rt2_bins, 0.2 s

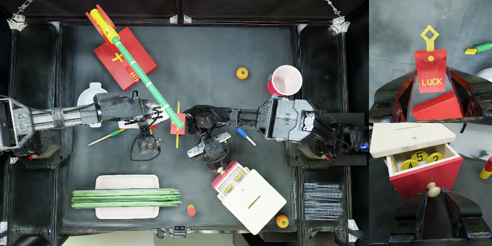R -101 -136 54, -83 -42 -35, -45 89 0, 22. L 67 109 76, -8 0 -100, -20 98 2, 49. Camera -6 4 1005, 6 -2 -100, 0 -100 2

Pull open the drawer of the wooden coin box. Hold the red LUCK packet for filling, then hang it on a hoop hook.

0 133 132 127 128 128 128 255 128 128 127 128 128 128 232
